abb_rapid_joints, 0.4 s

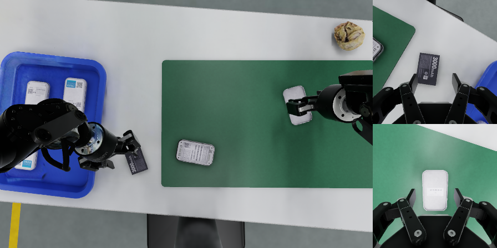R joints 62 -20 -24 47 -69 29 0, 392 -265 61, 17 6 -98, 32 -95 0, 74. L joints -74 6 60 -61 -22 -31 18, 215 200 48, -36 -20 -91, -51 86 1, 67. Camera 307 31 695, 1 1 -100, 4 -100 -1
T_ROB_R: MoveAbsJ [62.2,-20.4,-24.4,46.9,-68.7,29.5,-0.5], vmax, fine, tool0;
T_ROB_R: g_MoveTo 73.6;
T_ROB_L: MoveAbsJ [-73.9,6.5,60.5,-61.3,-22.2,-30.6,18.3], vmax, fine, tool0;
T_ROB_L: g_MoveTo 66.6;

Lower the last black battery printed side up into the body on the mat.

T_ROB_R: g_MoveTo 74.3;
T_ROB_L: MoveAbsJ [-71.2,2.4,57.0,-57.8,-17.6,-31.3,21.0], vmax, fine, tool0;
T_ROB_L: g_MoveTo 65.9;
